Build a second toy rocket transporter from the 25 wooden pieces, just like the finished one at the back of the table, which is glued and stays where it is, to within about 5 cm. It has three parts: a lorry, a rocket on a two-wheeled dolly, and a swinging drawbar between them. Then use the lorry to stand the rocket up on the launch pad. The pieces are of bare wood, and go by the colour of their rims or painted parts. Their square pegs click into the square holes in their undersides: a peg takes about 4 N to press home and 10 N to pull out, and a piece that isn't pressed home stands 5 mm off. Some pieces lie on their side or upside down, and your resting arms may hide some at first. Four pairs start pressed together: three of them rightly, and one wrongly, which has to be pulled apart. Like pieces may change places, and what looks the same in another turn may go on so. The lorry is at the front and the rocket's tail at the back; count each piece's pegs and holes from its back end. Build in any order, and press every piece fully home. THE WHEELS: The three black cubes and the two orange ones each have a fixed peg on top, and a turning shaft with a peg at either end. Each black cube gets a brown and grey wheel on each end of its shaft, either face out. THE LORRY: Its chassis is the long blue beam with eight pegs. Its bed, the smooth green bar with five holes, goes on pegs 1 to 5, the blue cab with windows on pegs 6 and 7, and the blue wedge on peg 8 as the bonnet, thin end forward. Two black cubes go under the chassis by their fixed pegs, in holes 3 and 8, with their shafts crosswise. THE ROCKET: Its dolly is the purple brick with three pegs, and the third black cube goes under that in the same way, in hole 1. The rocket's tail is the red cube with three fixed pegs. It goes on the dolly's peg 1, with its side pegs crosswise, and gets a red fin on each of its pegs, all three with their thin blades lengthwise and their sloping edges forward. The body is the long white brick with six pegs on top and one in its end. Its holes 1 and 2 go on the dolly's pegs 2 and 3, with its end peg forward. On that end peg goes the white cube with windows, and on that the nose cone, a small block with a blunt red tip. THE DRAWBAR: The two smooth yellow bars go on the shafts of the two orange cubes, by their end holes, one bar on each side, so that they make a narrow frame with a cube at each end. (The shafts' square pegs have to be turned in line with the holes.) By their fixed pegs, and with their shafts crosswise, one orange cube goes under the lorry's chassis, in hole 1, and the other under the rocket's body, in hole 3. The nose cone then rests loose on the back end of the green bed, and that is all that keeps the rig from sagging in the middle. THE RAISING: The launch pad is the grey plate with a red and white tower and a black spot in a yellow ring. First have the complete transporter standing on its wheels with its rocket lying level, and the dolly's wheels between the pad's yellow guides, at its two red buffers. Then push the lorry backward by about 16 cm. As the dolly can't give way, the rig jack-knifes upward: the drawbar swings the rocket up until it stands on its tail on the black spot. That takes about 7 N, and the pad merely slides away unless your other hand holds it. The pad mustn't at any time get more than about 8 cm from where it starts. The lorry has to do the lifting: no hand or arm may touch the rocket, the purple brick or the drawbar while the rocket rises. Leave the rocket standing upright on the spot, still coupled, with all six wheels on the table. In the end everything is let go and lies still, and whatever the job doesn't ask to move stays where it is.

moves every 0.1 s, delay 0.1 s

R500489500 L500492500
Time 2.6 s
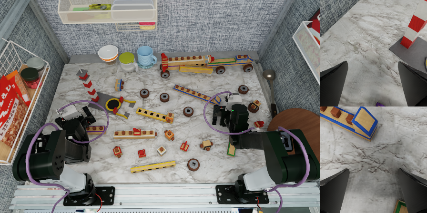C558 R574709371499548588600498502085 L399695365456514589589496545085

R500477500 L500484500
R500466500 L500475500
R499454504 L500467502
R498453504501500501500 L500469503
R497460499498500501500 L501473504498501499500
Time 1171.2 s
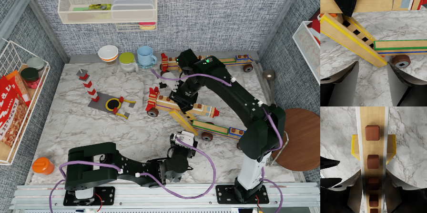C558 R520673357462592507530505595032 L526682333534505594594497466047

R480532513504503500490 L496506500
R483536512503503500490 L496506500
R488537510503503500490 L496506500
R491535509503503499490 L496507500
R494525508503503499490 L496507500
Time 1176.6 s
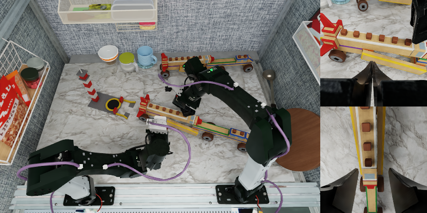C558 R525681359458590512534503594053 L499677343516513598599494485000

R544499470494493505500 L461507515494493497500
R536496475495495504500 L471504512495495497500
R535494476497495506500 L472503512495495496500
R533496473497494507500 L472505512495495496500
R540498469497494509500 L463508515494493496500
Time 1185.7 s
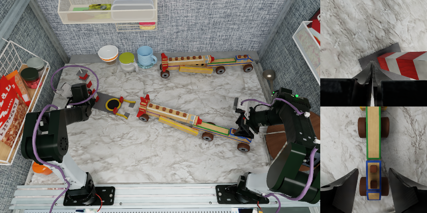C558 R574684339433571523533501594053 L403705389458557570560459569000

L499497499
L499497499
L499497499
L499497499
L499497499
L499497499
L499498498
L499498498
L499498498
L499498498
R496510502 L499504498500498500500
R493519503 L500509498500496500500
R493520503 L500509497500496500500
R493522505 L499511497500496501500
R495519508 L497514497500497501500
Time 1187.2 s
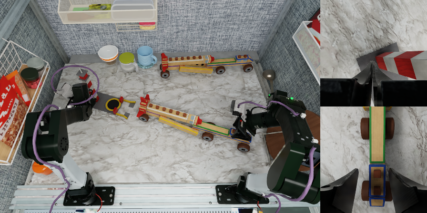C558 R572688338432571521532502595053 L404705390457557570558458570000

R495520508 L496516496
R496518507 L497521494497498501500
R497515508 L498525491495498501500
R498514507 L498528488494499501500
R498512506 L499527488494499500500
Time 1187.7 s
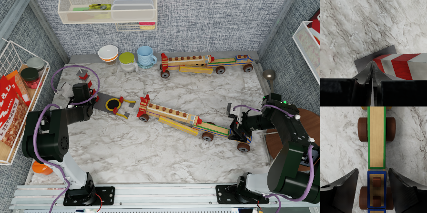C558 R570693338433571522532501595053 L404704391456555571557456569000

R498510505 L499527487493499500500
R499507505 L499529486492499500500
R499506504 L499529485492499500500
R499506503 L499528485492499500500
R499506502 L499526485493499500500
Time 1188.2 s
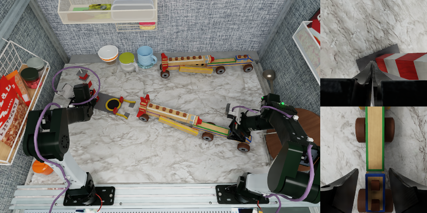C558 R570695339433571523533500594053 L404706390456556570557457570000

R499506502 L499525486493499500500
R499506501 L499525486493499500500
R499506501 L499525486493499500500
R499506501 L499525486493499501500
R499506501 L499525486493499501500
R499506501 L499522487494499501500
R499506501 L499515491496499501500
R499505501 L499512492497499501500
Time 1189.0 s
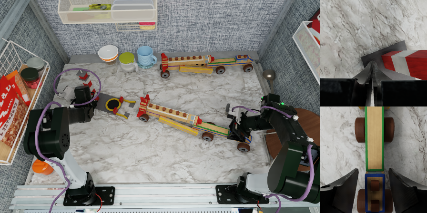C558 R570695340433571523533500594053 L404709389456558568557460572000

R499505501 L499512493497500501500
R499505501 L498512493497500501500
R499505501 L498512493497500501500
R499505501 L498512493497499500500
R499505501 L499512493497499500500
R499505501 L498512493497499500500
R499504500 L498512493497500501500
R499503500 L499512493497500501500
L498512493497500501500
L499512493497499500500
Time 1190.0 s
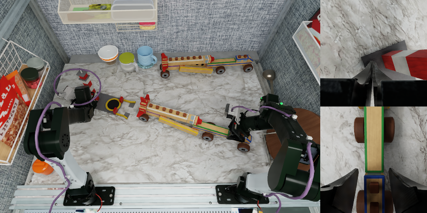C558 R570696340433571523533501594053 L404710389456558568557460572000

L498512493497499500500
R500500500500499500460 L499512493497499500500
R500500500500499500460 L499512493497500501500
R500500500500499500460 L498512493497500501500
R500500500500499500469 L498512493497500501500
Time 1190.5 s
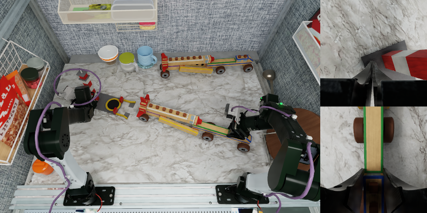C558 R570696340433571523533501594032 L404710389456558568557460572000

R500500500500499500469 L499512493497500500500
R500500500500499500469 L499512493497499500500
R493500503 L499512493497499500500
R485500505501500500490 L498512493497500501500
R478501508 L498512493497500501500
R476501508 L499512493497500501500
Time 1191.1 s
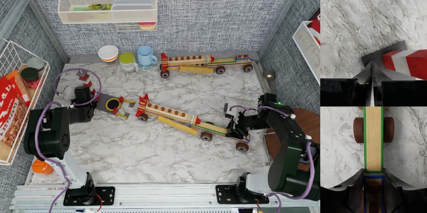C558 R566696341432570522532501595032 L404710389456558568557460572000

R477501507 L499512493497499500500
R478501507 L498512493497499500500
R478501506 L498512493497500501500
R478501506499502498490 L499512493497500501500
R479501507499503498490 L499512493497500501500
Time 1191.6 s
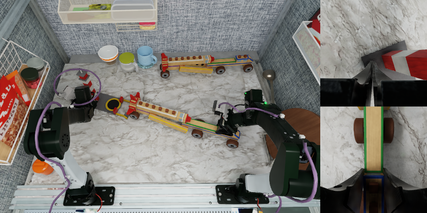C558 R557696344431569522531501595032 L404710389456558568557460572000

R479501507499503498490 L498512493497499500500
R479501507499503498490 L499512493497499500500
R479501508500503499490 L498512493497500500500
R486501506500503499490 L498512493497500501500
R488501506500503499490 L498512493497500501500
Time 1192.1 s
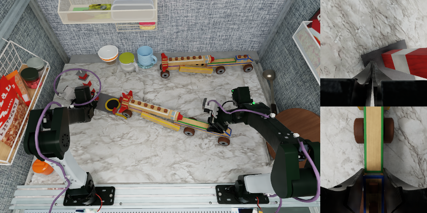C558 R548696347432570522531501595032 L404710389456558568557460572000

R489501505500503499490 L499512493497500501500
R488501506500503498490 L499512493497499500500
R491501505500503498490 L499512493497499500500
R493501505499503498490 L498512493497499500500
R495501505499503498490 L498512493497500501500
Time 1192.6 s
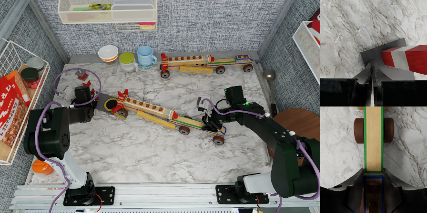C558 R543696348431569522531500595032 L404710389456558568557460572000

R495501505499502498490 L498512493497500501500
R494501505500502498490 L498512493497500501500
R496501504500502498490 L499512493497500500500
R496501504500503498490 L499512493497500500500
R499501503499503498490 L498511494
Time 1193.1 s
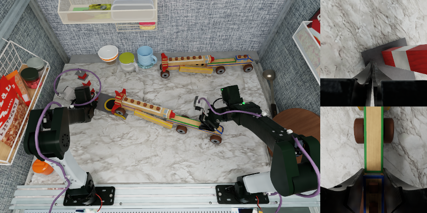C558 R541696349431569522531501595032 L404710388456559568557460572000

R500501503499502498490 L498510494
R502501503499502497490 L498510494
R502501502499502497490 L499510494
R502501502499502497490 L499510494
R503501502500503497490 L499510494
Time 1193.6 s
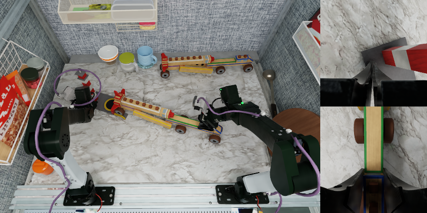C558 R540696350431569522531501595032 L404710388456559568557460572000

R503501502500503497490 L499510494
R503501502500503497490 L499510494497500500500
R503501502500503497490 L499510495497500500500
R502501502500502497490 L499510494497500500500
R503501502500502497490 L499510494497500500500
R503501502499502498490 L500510494497500500500
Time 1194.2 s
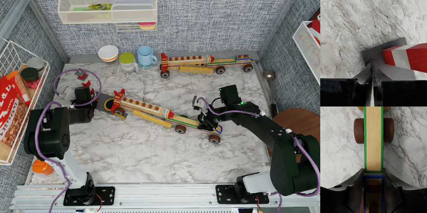C558 R539696350431569522531501595032 L404710388456558568557459572000

R504501502499502498490 L500510494497500500500
R504501502499502498490 L500510494496500500500
R503501502500502498490 L499510494496500500500
R503501502500502498490 L499512493496500500500
R503501502499502498490 L499514492495500500500
R504501502499502498490 L499513492495500500500
R504501502500502498490 L499513492495500500500
R503501502499502498490 L500513492495500500500
R503501502499502498490 L500513492495500500500
R499501501500501499490 L500513492495500500500
R495500501 L499513492495500500500
R493500501 L499513492495500500500
R492500502 L499513492495500500500
R493501502 L501513492495500500500
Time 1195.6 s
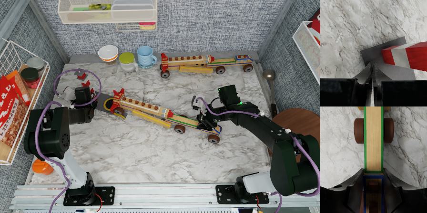C558 R538696350431569523532500595032 L403710388455558568557459572000

R493501503500501500490 L501513492495501500500
R492501503 L501513492495501499500
R491501504 L501513492495501499500
R491500504 L502513491494501499500
R490500504 L503513491494501499500
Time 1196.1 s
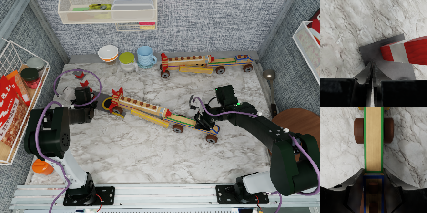C558 R536696351432569523532501595032 L403710388454557568556459572000

R490500504 L503513491494502499500
R489500505 L503513491494501499500
R491500504 L503513491494502499500
R494500503 L503513492494502499500
R497500502 L503514492494502499500
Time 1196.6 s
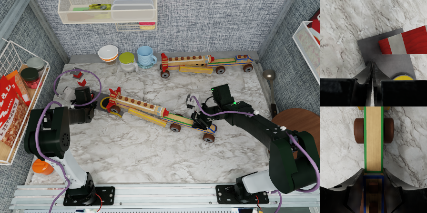C558 R533696351432569523533501595032 L403710388454557568556460572000

R497500502 L503513492494502499500
R497500502 L503513492494502499500
R497500502 L503513492494502499500
R497500502 L503513492494502498500
R497500502 L503513492494502499500
R497500502 L503513492494502499500
R497500502 L504513492495502499500
R497500502 L503513492495502499500
R497500502 L503513492495502499500
R497500502 L503513492494502499500
R497500502 L503513492495502499500
R497500502 L501507496497501499500
R497500502 L500500500500500500500
R497500502 L500493499
R497500502 L500486497
R497500502 L497479492
R497500502 L495471487
R498500502 L496472490
L497476494
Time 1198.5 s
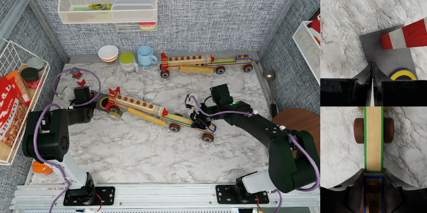C558 R532696352432569523533501595032 L403707386454558567556461573000

L497486497
L498493497
L498492498
L497491499
L497491500
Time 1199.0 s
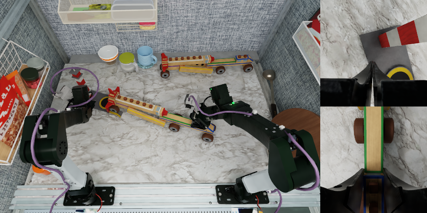C558 R532696352432569523532501595032 L403705385454559566556461573000

L497490501
L498490501
L498490501
L498490501
L498490501
L498490501
L498490501
L498491501
L499493500
L500497500
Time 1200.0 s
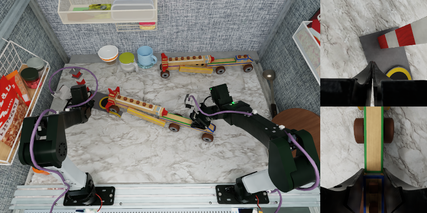C558 R532696352432569523532501595032 L402703385454557568556460572000

hold
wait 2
L500499501502504503540
L500499503504507505540
L499497505506510507540
L499491511509511509517
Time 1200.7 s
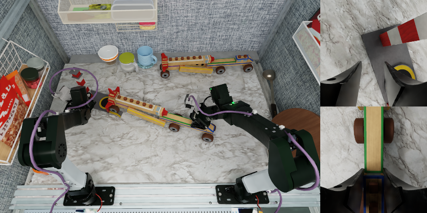C558 R532696352432569523532501595032 L402705383455558568560462571039

L499486515511512510513
L500485516512513510506
L500486515512513510500
L500487514511513510500
L501488515511514510500
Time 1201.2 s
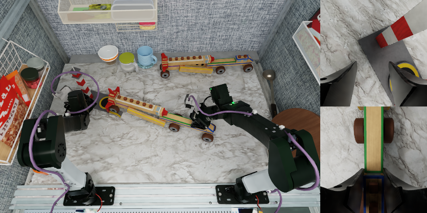C558 R532696352432569523532501595032 L402703385460548578572464559053

L502490515511514510500
L502492514510514510500
L502495512509514510500
L503494512509514510500
L503493512510514511500
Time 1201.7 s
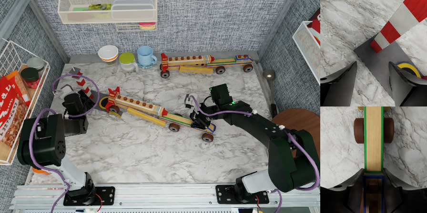C558 R532696352432569523532501595032 L401701387467538587583468545053

L503493512510515511500
L504493512510515511500
L504493512510515510500
L504492511511515510500
L505492510510515510500
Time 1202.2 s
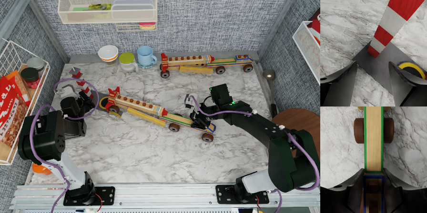C558 R532696352432569523532501595032 L401700389478527594593476528053

L505493509510515510500
L506492510510515511500
L506493510510516511500
L506494509510516511500
L506494509510516510500
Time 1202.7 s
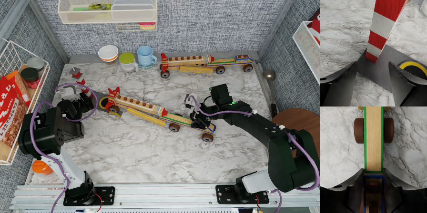C558 R532696352432569523532501595032 L401699391489519598598483514053

L506492509511515510500
L507491510511515511500
L506489511511516511500
L505488511512516511500
L504487511510512509500
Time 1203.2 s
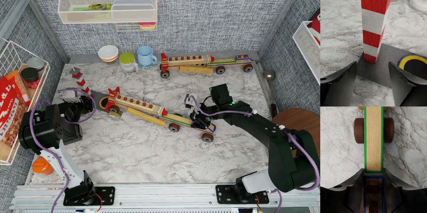C558 R532696352432569523532501595032 L401700391504512599600493496053

L504487511509509506500
L505488510507506504500
L503490510506504503500
L502491510506503502500
L501492510505502502500
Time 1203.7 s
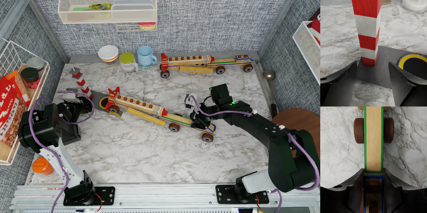C558 R532696352432569523532501595032 L402699392510509599600497491053

L501492510505502502500
L501493509505502502500
L501493509505502501500
L501493509504502501500
L501494509504502501500
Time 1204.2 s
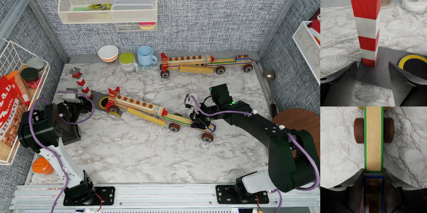C558 R532696352432569523532501595032 L402698392510508599600498490053

L501495509504502501500
L501495509504502501500
L501494509504502501500
L501494509504502501500
L501494509504502501500
L501495509504502501500
L501495509504502501500
L501495508504502501500
L501496506503501501500
L501496506503501501500
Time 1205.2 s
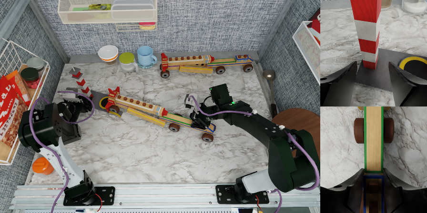C558 R532696352432569523532501595032 L402698393510507599599499490053

L501496505
L501496505
L501496506
L501496505
L501496505
L501496505
L501496506
L501496505
L501497505
L501498504
L501499504
L501499504
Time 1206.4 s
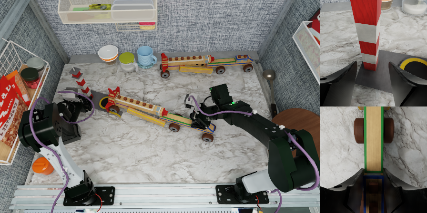C558 R532696352432569523532501595032 L402697393510506599599499490053

L501499504
L501498504
L501498504
L501498504
L502498504
L501498504
L501498504
L501498504
L501498504
L502499504
L501498504
L501498504
L501498504
L501498504
L501499504
L501499503
L501499503
L501499503
L501499503
L500498508
L499498512
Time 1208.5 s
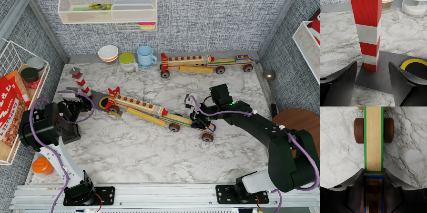C558 R532696352432569523532501595032 L402697394510505599599500490053

L498498513
L498501512
L500505510
L501508510497501499500
L502509508496500499500
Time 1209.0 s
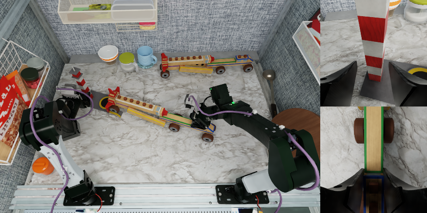C558 R532696352432569523532501595032 L400694398510502599599501490053

L503510508496500499500
L505509508496500499500
L504509507497500499500
L503509505497500499500
L502509503497500499500
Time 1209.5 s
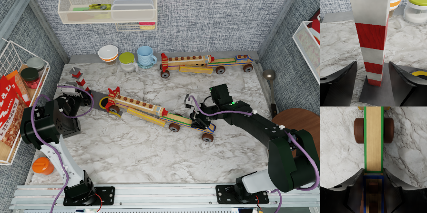C558 R532696352432569523532501595032 L401694400511502599599502488053

L501508502497500499500
L501507502497500499500
L501507502497499499500
L501507502497499499500
L501507502
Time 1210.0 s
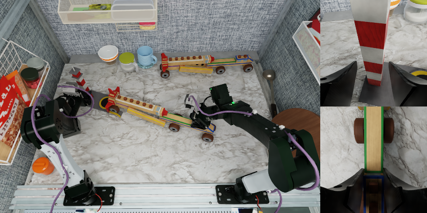C558 R532696352432569523532501595032 L401695400512503599599501488053

L501506502
L501506502
L501506502
L501506502
L501506502
L501506502
L501505501
L501504500
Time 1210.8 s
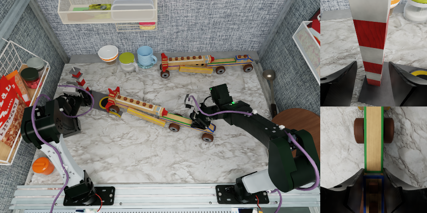C558 R532696352432569523532501595032 L401695401512504599599501488053

L500502500
hold
hold
L500501500500499500472
L500501500500500500472
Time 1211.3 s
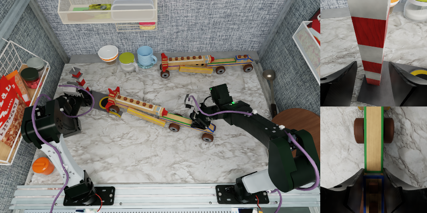C558 R532696352432569523532501595032 L401696401511505599599500488050

L500501500500500500479
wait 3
R503500499 L502501499500500500506
R505500498 L505501498
R508500496 L509501496
R511501495 L512501495
R511501495 L512501495
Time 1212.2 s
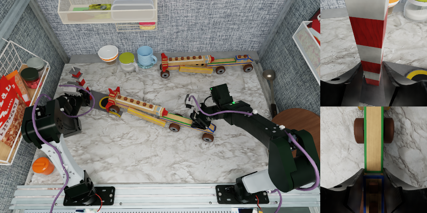C558 R533696352432569523532501595032 L402696401511505599599501489030

R511501495 L512501493
R510501495 L511501492
R511501495 L512501491
R511501494 L513501490
R511501494 L513501490
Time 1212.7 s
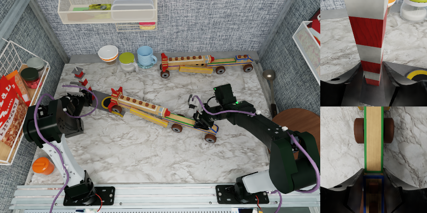C558 R536696351431569522533502595032 L405696401512504599599501488030

R509501495 L510501490
R506501496 L508501491
R504501496 L506501492
R504501496 L505501492
R504501497 L505501492
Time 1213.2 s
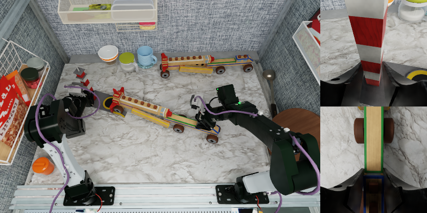C558 R537696350431569522533502594032 L407696400511504599599501489030

R503501496 L505501492
R503501496 L505501492
R503501497 L505501493
R503501497 L504501496
R503501497 L504501498
R502501497 L504501499
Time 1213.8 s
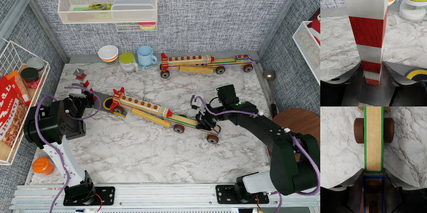C558 R538696350432569522532501595032 L407696399509504600600501491030

R502501497 L504501499
R502501497 L504501499
R502501497 L504501499
R502501497 L504501499
R502501497 L504501500
R501501498 L503501500
L502501500
hold
